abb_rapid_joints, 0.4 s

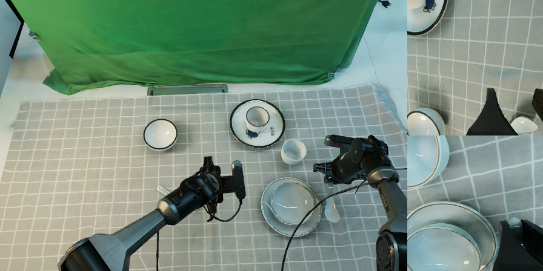R joints -6 100 -65 0 54 3, 319 -312 85, 2 5 -100, -17 -98 -5, 16. L joints -48 98 -71 15 47 32, 295 28 121, 35 -14 -93, -94 -8 -34, 44. Camera 30 37 971, 44 2 -90, 1 -100 -2
T_ROB_R: MoveAbsJ [-5.8,99.9,-64.9,-0.1,54.1,2.9], vmax, fine, tool0;
T_ROB_R: g_MoveTo 15.5;
T_ROB_L: MoveAbsJ [-47.6,97.7,-71.0,14.7,47.0,31.9], vmax, fine, tool0;
T_ROB_L: g_MoveTo 44.4;

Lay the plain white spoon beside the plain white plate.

T_ROB_R: MoveAbsJ [-10.5,102.8,-59.7,-2.8,46.6,-7.8], vmax, fine, tool0;
T_ROB_R: g_MoveTo 0.0;
T_ROB_L: MoveAbsJ [-45.5,97.6,-71.1,14.0,53.6,43.1], vmax, fine, tool0;
T_ROB_L: g_MoveTo 45.5;
